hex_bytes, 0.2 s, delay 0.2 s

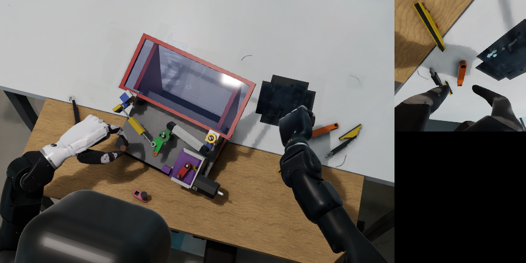R 251 1228 552, 45 85 28, -44 -6 90, 29, tips 2 89 168, 1 139 182, -12 97 120, -32 101 120, -51 103 119. L -161 1134 476, 76 64 -9, 45 -41 79, 12, tips -13 112 155, -13 153 160, 5 116 106, 20 117 104, 41 119 105. Camera 1315, 0 91 41, 100 0 0

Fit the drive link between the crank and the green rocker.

7F58088ED87E7108209D48008008008008008008008008008008008008008008007F88077FF7FA7F8800FFF800800800800800800800800800800800800800800800
